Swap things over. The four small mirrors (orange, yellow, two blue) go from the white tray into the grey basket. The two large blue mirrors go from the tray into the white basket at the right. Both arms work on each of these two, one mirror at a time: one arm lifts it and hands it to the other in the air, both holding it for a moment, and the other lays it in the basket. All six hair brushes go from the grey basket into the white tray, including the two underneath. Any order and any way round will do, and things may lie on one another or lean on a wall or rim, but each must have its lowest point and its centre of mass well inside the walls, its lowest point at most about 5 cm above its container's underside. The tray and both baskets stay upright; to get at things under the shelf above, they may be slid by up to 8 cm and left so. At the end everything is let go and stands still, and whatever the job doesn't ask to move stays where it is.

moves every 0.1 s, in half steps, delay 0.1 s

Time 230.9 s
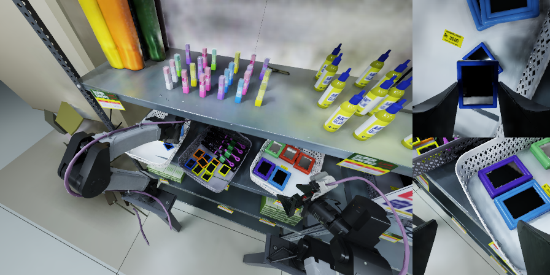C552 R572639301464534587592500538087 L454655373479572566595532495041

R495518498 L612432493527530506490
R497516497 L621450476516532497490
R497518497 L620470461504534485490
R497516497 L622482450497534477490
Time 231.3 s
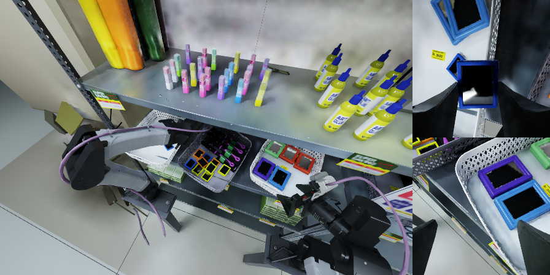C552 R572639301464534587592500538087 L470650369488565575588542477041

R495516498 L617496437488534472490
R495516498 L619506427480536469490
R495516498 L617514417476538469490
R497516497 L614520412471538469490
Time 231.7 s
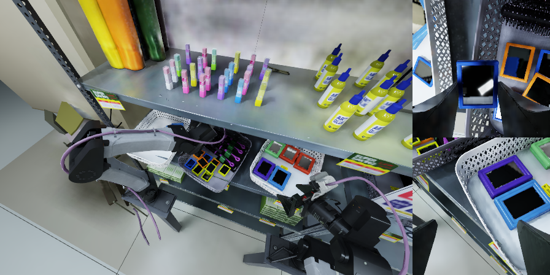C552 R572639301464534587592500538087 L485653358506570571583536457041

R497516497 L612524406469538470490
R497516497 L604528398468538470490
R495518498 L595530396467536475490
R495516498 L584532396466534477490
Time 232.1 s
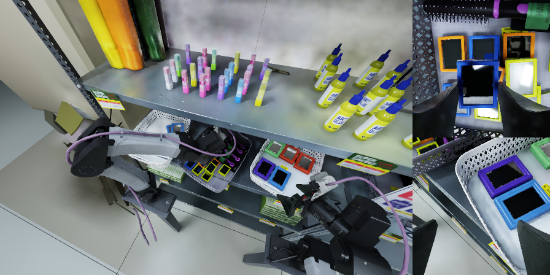C552 R572639301464534587592500538087 L500658345527577558575521437041

R497516497 L573532407470530480490
R497516497 L566530415471528482490
R497516497 L555532440477520486490
R495516498 L545534459483512490490
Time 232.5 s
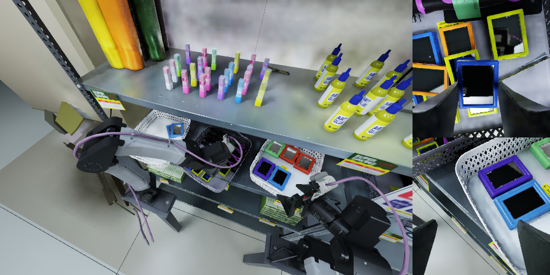C552 R572639301464534587592500538087 L509665334540581543565508424041

R495516498 L532526473488508492490
R497518497 L524516479491506493490
R497516497 L520502481492504492490
R495518498 L521496482494504492490
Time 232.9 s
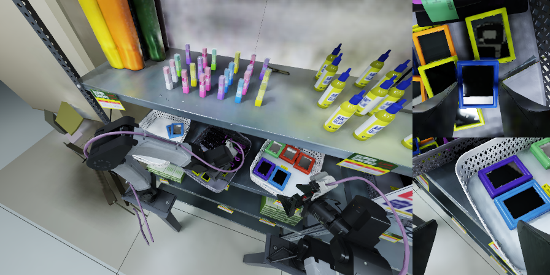C552 R572639301464534587592500538087 L512670332542582539563505422041

R495516498 L519494483494504492490
R497516497 L517494484494504492490
R497518497 L516494482492504492490
R497518497 L516494482493504494490
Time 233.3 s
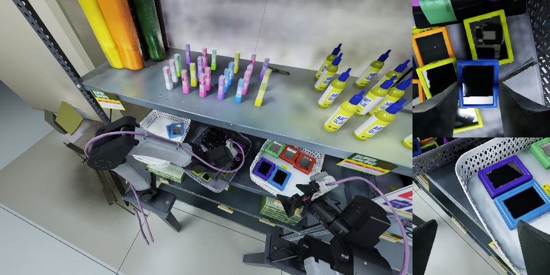C552 R572639301464534587592500538087 L513670332542582539563504422041

R495516498 L515494480495504493490
R495516498 L516494482495504493490
R497516497 L514494483495502493490
R497518497 L514494483495502493490
R495516498 L515494485495502493490
R495516498 L515494485495502493490
R497518497 L514494483495502493490
R497516497 L515494485495502493490
R497516497 L515494485495502493490
R495516498 L514494483495502493490
R495516498 L515494485495502493490
R497518497 L515494485495502493490
R497516497 L515494485495502493490
R497516497 L515494485495502493490
R495516498 L515494485495502493490
R495516498 L513494486495502493490
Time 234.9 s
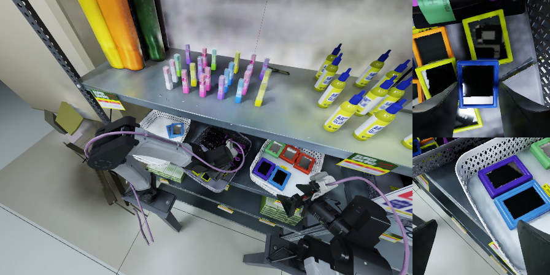C552 R572639301464534587592500538087 L513670332543582538562504422041

R497516497 L512494488495502493490
R497516497 L508494492
R497516497 L507494495
R495516498 L505494496
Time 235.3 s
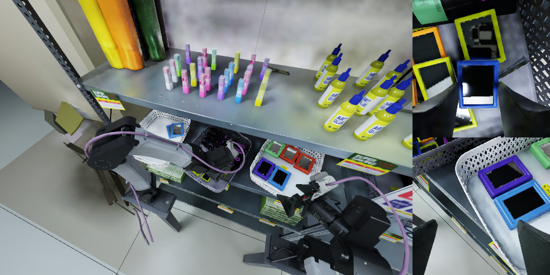C552 R572639301464534587592500538087 L514670331544582536562502421041

R495516498 L506494498
R497516497 L506494498499500498514
R497516497 L506494498499500498511
R495516498 L506494498499500498509
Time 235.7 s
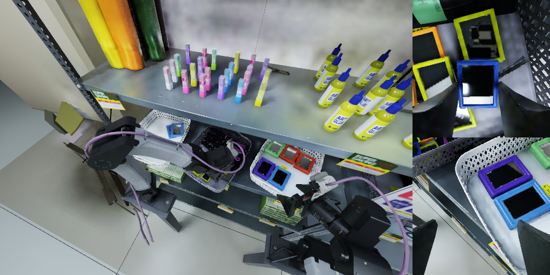C552 R572639301464534587592500538087 L514670331544582536562501421046

R495516498 L506494498
R497516497 L506494498
R497516497 L506494498
R497516497 L506494498
R495516498 L506494498
R495516498 L498488496
R497516497 L491480495
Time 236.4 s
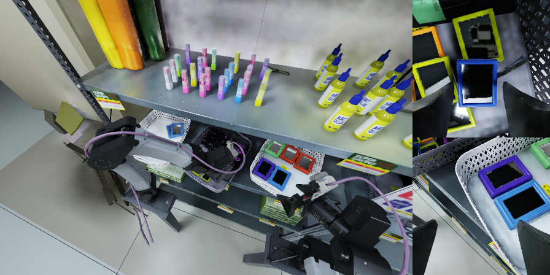C552 R572639301464534587592500538087 L514670330544582536562501421051

R497518497 L484458509505502496500
R495516498 L483436522506504489500
R495516498 L486426563512508482505
R497516497 L483430601517512478505
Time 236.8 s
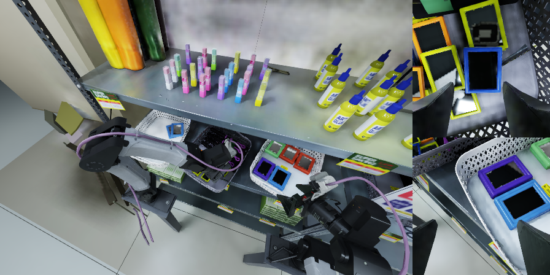C552 R572639301464534587592500538087 L511666331545582536561501421052

R497518497 L473438618522516480507
R497516497 L462448614523522483500
R495516498 L445458604524526485506
R495516498 L435462598524526485500
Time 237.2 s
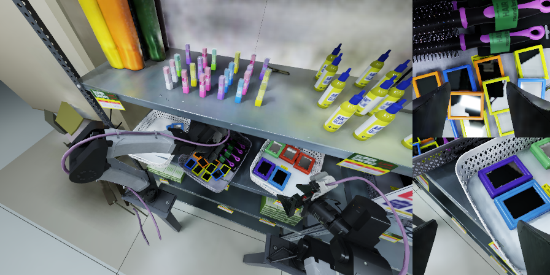C552 R572639301464534587592500538087 L506655352555571544563500422060

R495516498 L418470583520524487506
R497516497 L411474571519524488500
R497516497 L402480555515520489506
R497516497 L400480545513518490500
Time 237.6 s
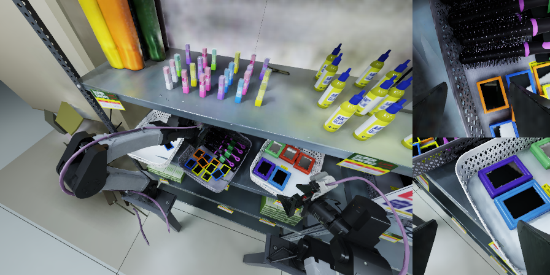C552 R572639301464534587592500538087 L490651370560563549562502422066

R495516498 L394482532510516493500
R495516498 L391482525508514494500
R497518497 L392482518512514493500
R497516497 L397480518517514493500
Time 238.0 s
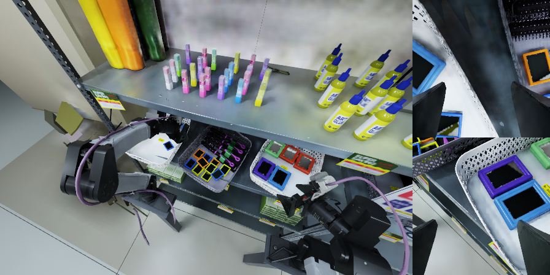C552 R572639301464534587592500538087 L468652376559564550565499424069

R497516497 L411502510517514493500
R495516498 L424524500515516496500
R495516498 L444546487511516495500
R497518497 L460564474507516497500
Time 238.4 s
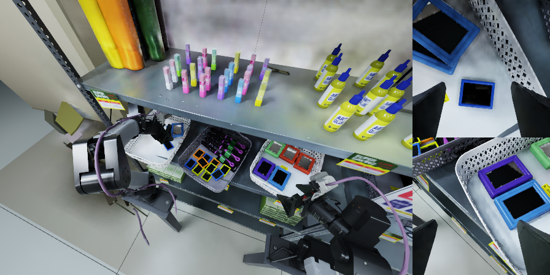C552 R572639301464534587592500538087 L451656377560562551566498425069

R497518497 L478560470506516498500
R495516498 L489542479507514497500
R495516498 L496518491512512497500
R497516497 L500506496510508498500
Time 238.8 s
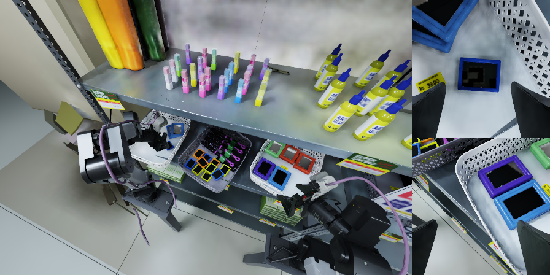C552 R572639301464534587592500538087 L446665373562562548563496422069

R497516497 L503500497507506497500
R497516497 L504498498507504495500
R495516498 L504498498505504496500
R495516498 L503500497505502496500
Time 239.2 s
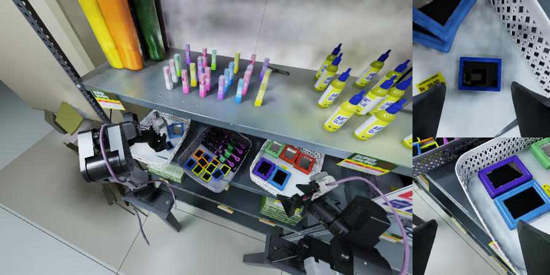C552 R572639301464534587592500538087 L446665373563561548561498421069

R497516497 L503500497505502496500
R497516497 L503500497
R497516497 L503500497
R495516498 L503500497
